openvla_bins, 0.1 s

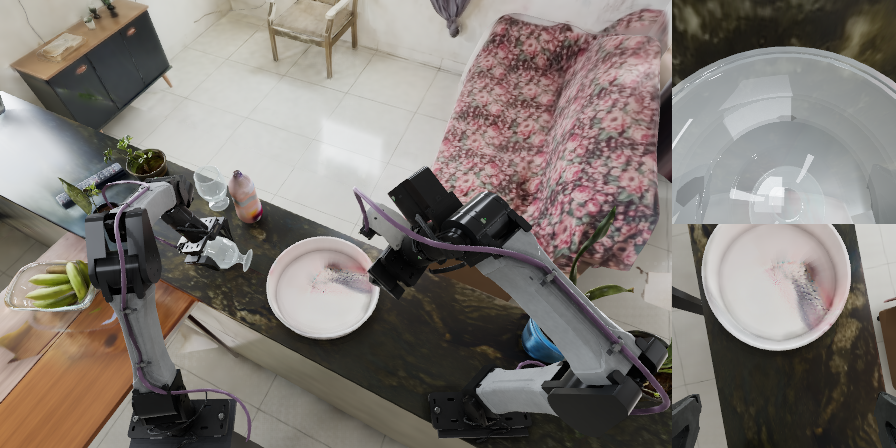R 96 68 699, -34 29 89, 60 -66 45, 89. L -298 77 1019, 46 59 66, 24 -80 55, 82. Camera 914, -2 -57 -82

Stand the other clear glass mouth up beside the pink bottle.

128 128 128 128 128 128 254 128 128 128 128 129 128 206
